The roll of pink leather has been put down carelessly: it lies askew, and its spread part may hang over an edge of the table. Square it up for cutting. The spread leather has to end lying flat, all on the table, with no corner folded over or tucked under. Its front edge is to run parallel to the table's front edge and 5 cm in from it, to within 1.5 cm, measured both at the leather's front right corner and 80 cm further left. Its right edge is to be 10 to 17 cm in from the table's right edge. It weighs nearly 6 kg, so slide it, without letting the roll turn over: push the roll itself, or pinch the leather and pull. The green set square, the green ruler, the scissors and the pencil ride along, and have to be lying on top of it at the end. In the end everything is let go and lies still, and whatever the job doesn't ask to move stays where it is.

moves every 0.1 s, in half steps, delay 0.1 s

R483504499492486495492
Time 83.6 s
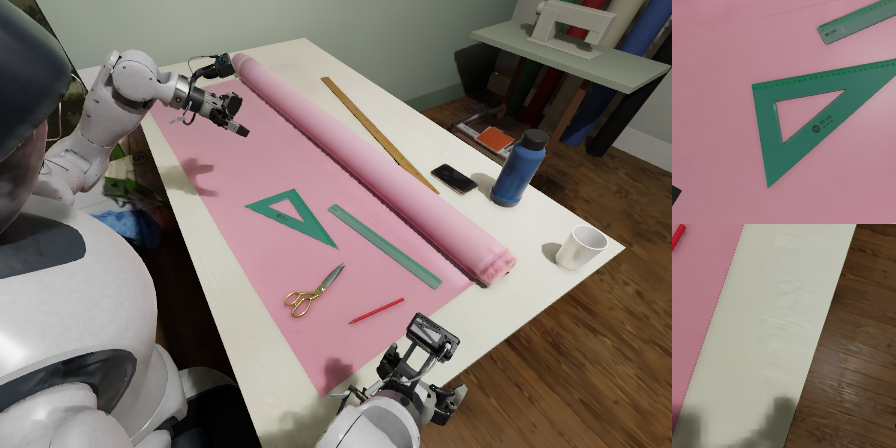C548 R539648300552558562577500436121e460660220 L444613439577558525533496406121e337627414

R466508498485470491492
R459512495482466490487e495458435
R461512494481468488491e499446426
R460516489478466488487
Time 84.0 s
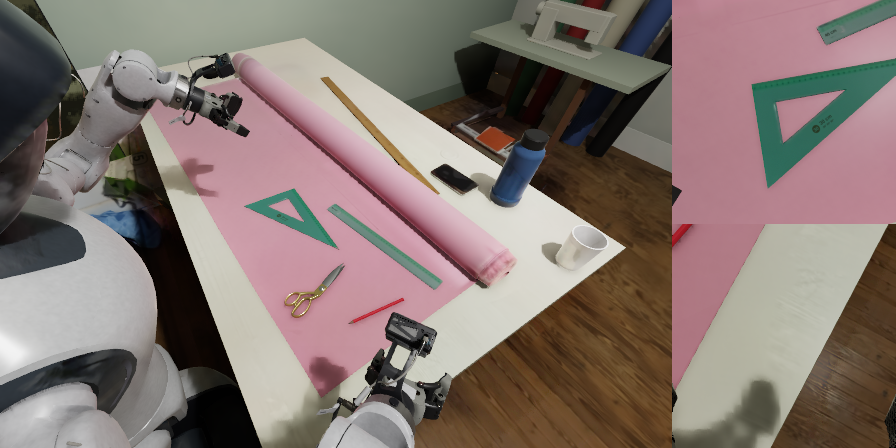C548 R533649301542561567588491453109e459656214 L444613439577558525533496406121e337627414

R460516492481466488491
R461516494481466488487e500452453
R459516495481466488491e503444451
R460518492479466489487
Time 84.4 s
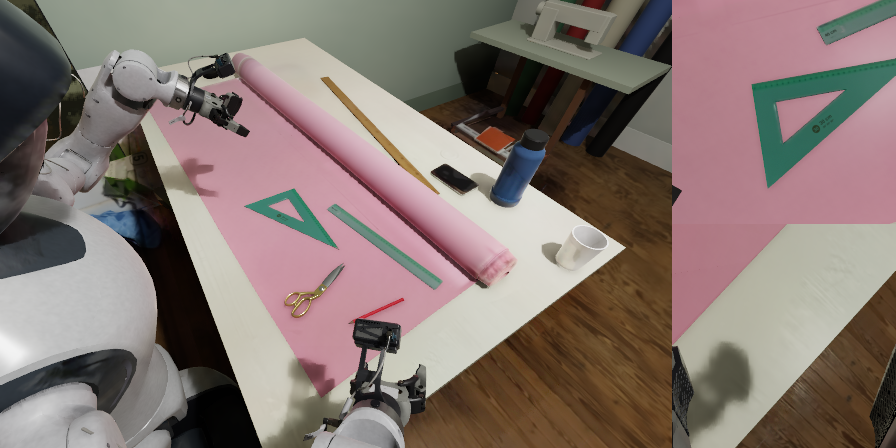C548 R524652300531567568595478478093e459648205 L444613439577558525533496406121e337627414

R459518495481466488492
R460516496481466488488
R460516496482464490491e509454473
R462518495482464490487e512448474
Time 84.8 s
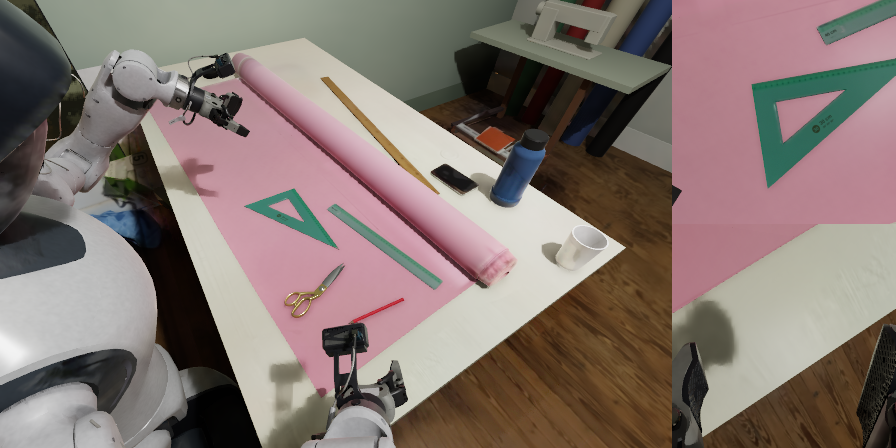C548 R516656299520573565595469506078e460641200 L444613439577558525533496406121e337627414

R463522492481466488491
R462524495481466488487
R461522498481464488491e517460490
R462524500481464488487e520454487
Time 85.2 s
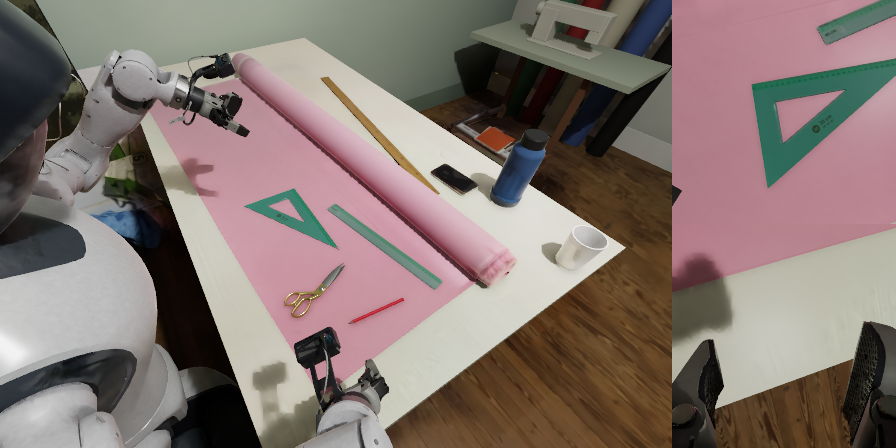C548 R508660298511580559587464533063e462633197 L444613439577558525533496406121e337627414

R463528497481464488491
R463530497481464488487
R465530496479464489492
R465534493477464489495
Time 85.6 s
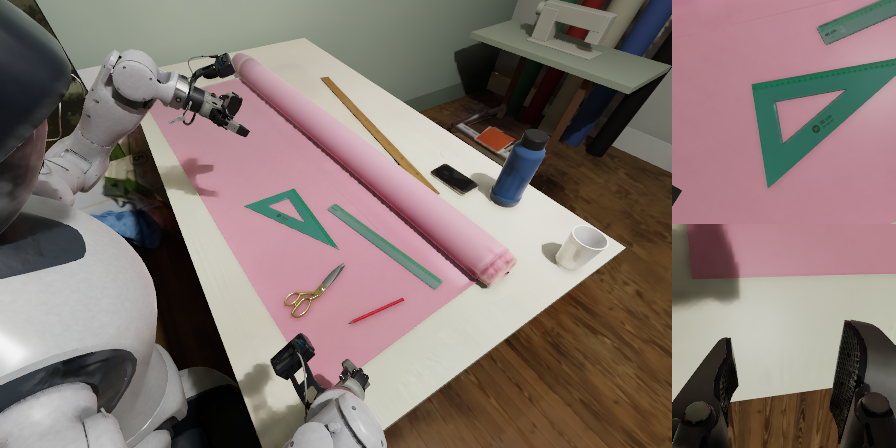C548 R501665298504586551572462558048e467622195 L444613439577558525533496406121e337627414

R466538495478464488500
R467538497479462489500
R467542499478464490500
R479524496488476496500
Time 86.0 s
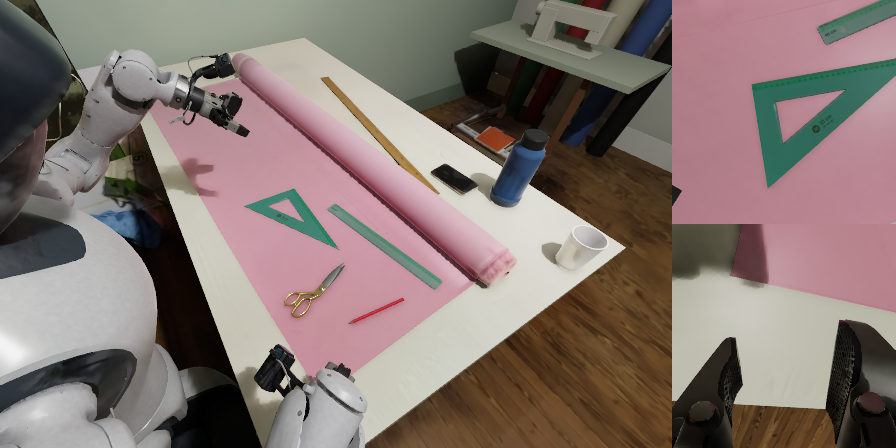C548 R496672297501592539552466578045e474607197 L444613439577558525533496406121e337627414

R483524496488476496500
R490526499487468490500
R492520498489478493500e529426536
R491524496490482495500e530418545
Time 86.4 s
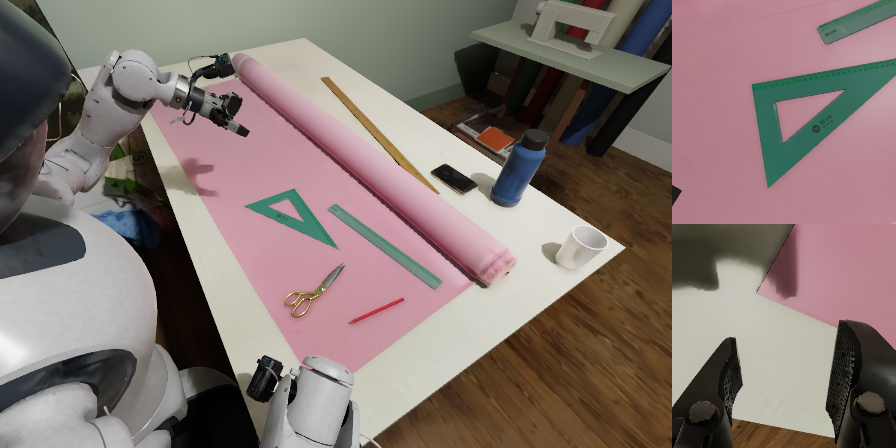C548 R492677297498595531536471589045e481598202 L444613439577558525533496406121e337627414

R500522496487478490500
R497526495485478491500
R496516498491486496500
R497514499493488497500e514452543
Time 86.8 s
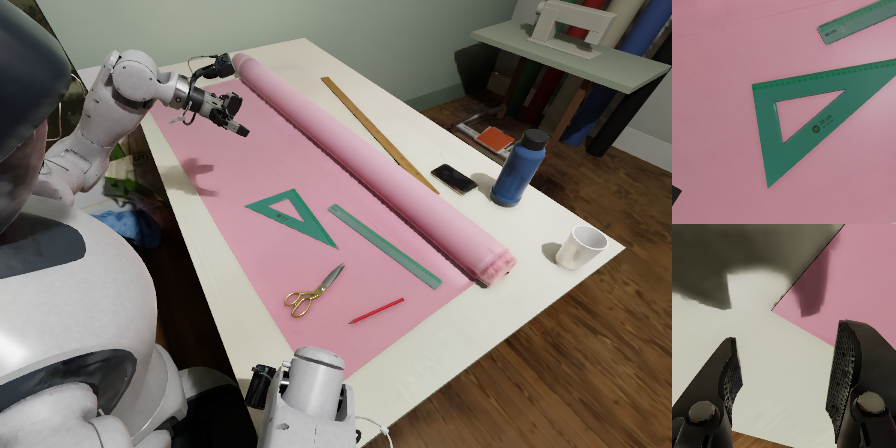C548 R491681297499597524523477595045e486585211 L444613439577558525533496406121e337627414

R501514502495488496500e514444550
R504514495491488494500
R502512496492490495500
R500512500493490497500
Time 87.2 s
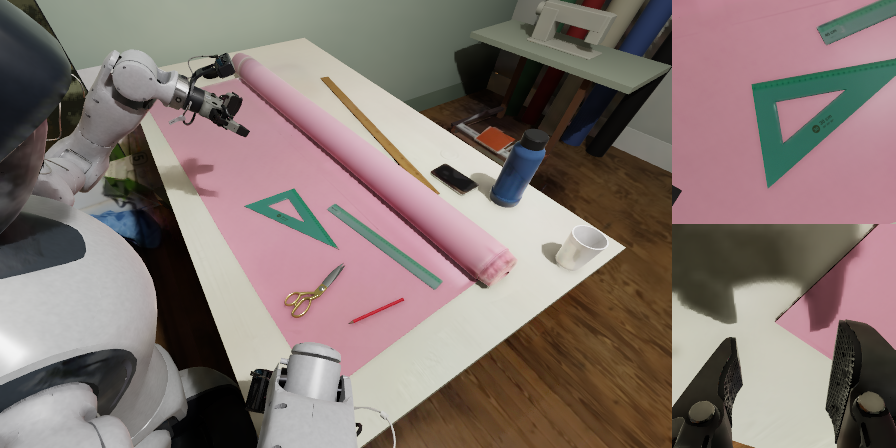C548 R491684297500598520515480597045e488578219 L444613439577558525533496406121e337627414

R499512503495488496500e508464547
R499510503496490498500e505462546
R503506493494494499500
R503502498
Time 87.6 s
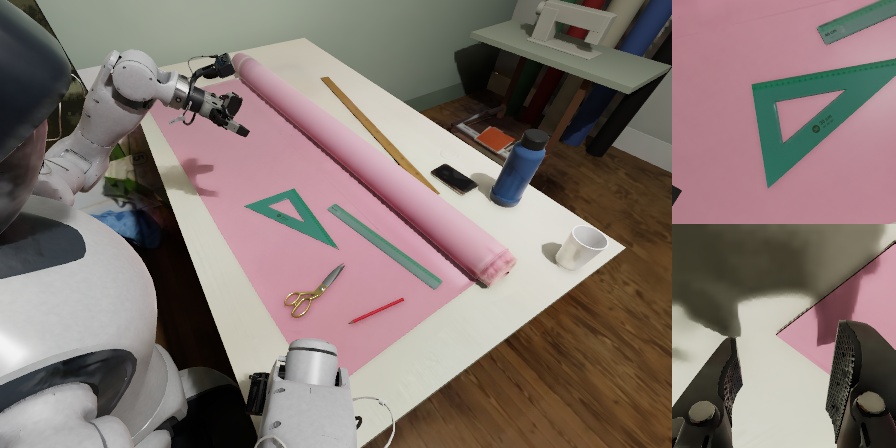C548 R490686297500598518508482598045e490573226 L444613439577558525533496406121e337627414

hold
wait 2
R502508508
R504514514
R501512513
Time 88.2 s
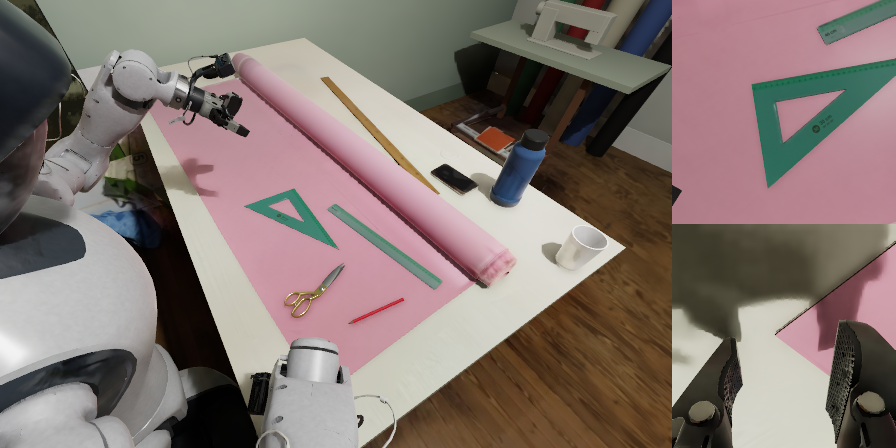C548 R491687298500599517508483598045e491573227 L444613439577558525533496406121e337627414

R500510512
R501510509e506492525
R499514506e506494525
R500500500
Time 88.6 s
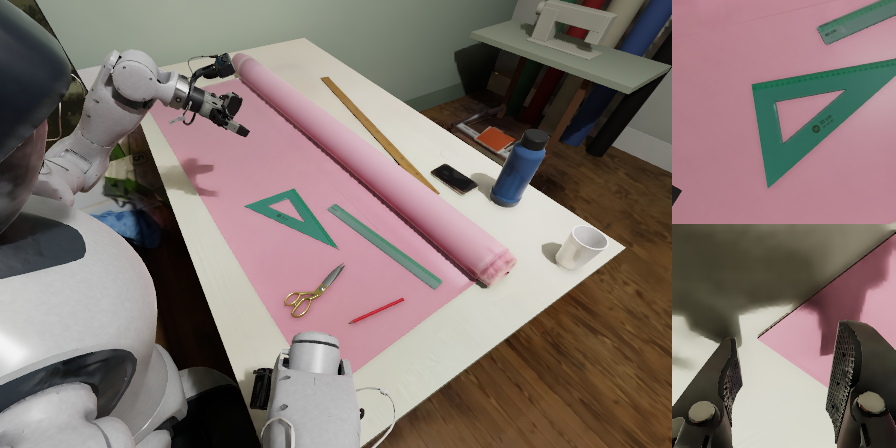C548 R491687301501598518508482598045e492573230 L444613439577558525533496406121e337627414

R500500500500500500500
R496500493
R498498492
R498496497e497498495
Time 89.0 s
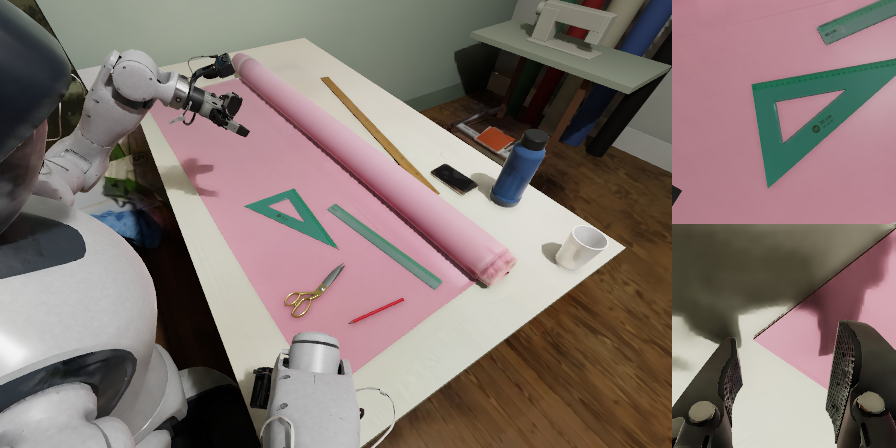C548 R491687300501598518508482598045e492573230 L444613439577558525533496406121e337627414

hold
hold
hold
R500500500
R500502500
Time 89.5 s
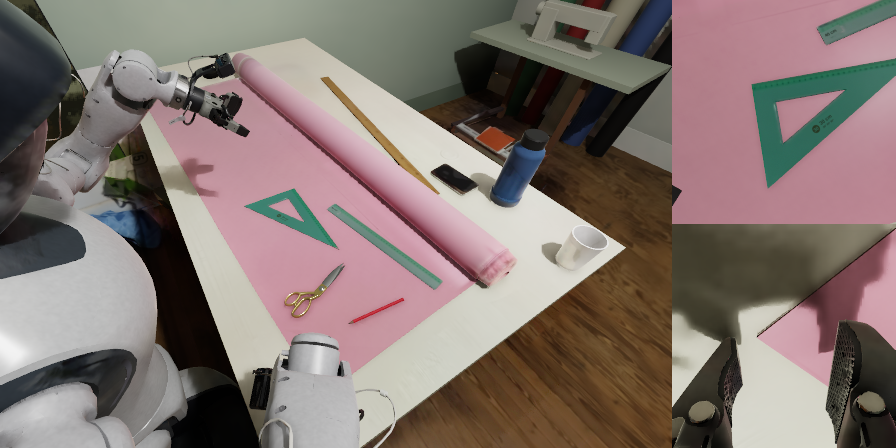C548 R491687300501598518508482598045e491572230 L444613439577558525533496406121e337627414

hold
R500504500
R500504500
Re500490512
Re498490513
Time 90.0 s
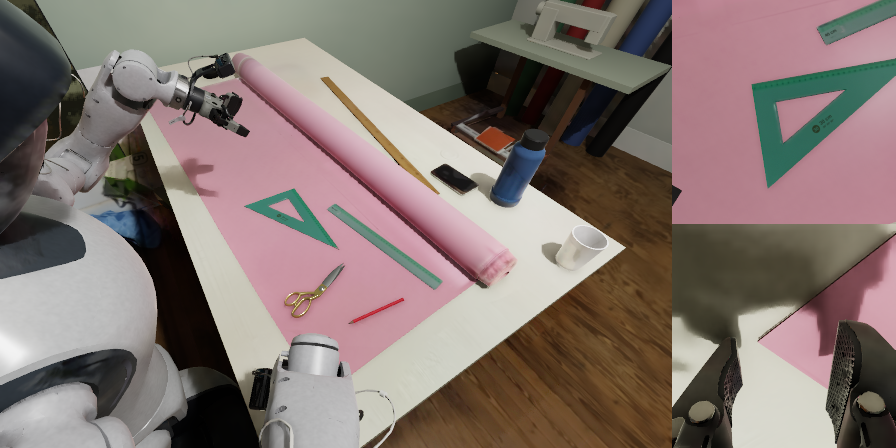C548 R491687300501598518508482598045e491572230 L444613439577558525533496406121e337627414

hold
hold
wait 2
R500502500
R500504500
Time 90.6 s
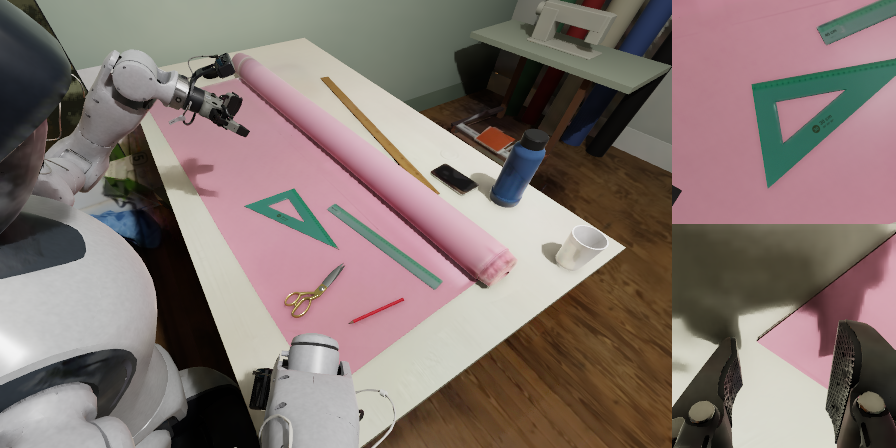C548 R491687300501598518508482598045e491571231 L444613439577558525533496406121e337627414

R500504500
R500506500
R500506500
R499508498
